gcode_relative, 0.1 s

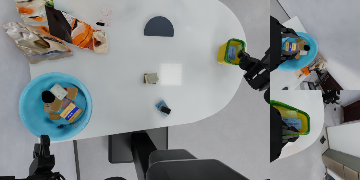R 467 -464 95, 69 -15 -70, -20 -98 0, 6. L 63 511 205, 63 34 -70, 73 -57 38, 50. Camera 290 216 837, -3 -13 -99, 1 -99 13

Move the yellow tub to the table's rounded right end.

T1 G91 G1 X0.2 Y-1.5 Z-2.5 A0.0 B0.0 C0.0 S0.0
T2 G91 G1 X0.0 Y0.0 Z0.0 A0.0 B0.0 C0.0 S50.5
